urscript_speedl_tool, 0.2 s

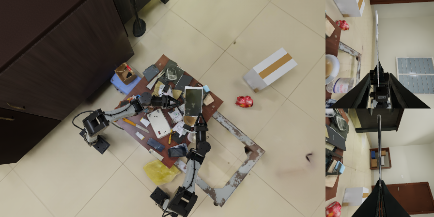R 205 1037 122, 1 1 100, 1 -100 1, 3. L 81 1034 192, 100 0 -7, 0 -100 -1, 35. Camera 1282, 0 99 15, 100 0 0

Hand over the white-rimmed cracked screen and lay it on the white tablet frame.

speedl(in_tool([0.000, 0.000, 0.000, 0.00, 0.00, 0.00]), a=5) # right
rq_move(255) # right
speedl(in_tool([-0.001, -0.001, -0.003, 0.00, 0.01, 0.00]), a=5) # left
rq_move(162) # left
